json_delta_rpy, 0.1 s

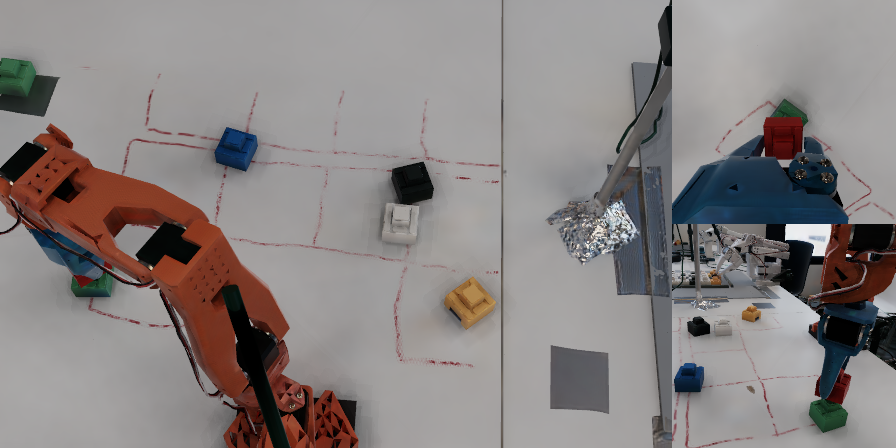R 120 194 55, 1 -4 -100, 75 66 -2, 30. Camera -212 -52 763, 47 4 -88, 8 -100 0

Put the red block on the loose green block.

{"arm": {"position": {"x": 0.5, "y": 0.9, "z": -3.2}, "rotation": {"roll": 0.4, "pitch": -0.2, "yaw": 0.0}, "grip": 0.13}}
